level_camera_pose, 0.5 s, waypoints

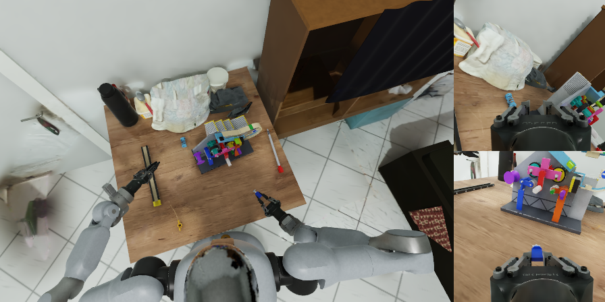R 139 1199 232, -57 42 70, 71 -17 68, 19. L -337 1091 358, 53 25 81, 72 -64 -27, 24. Camera 1264, -1 93 36, 100 1 0
R535800308443542570571483568019 L416773340553525581572436473024

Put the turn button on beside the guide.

R536779354454525585586489549000
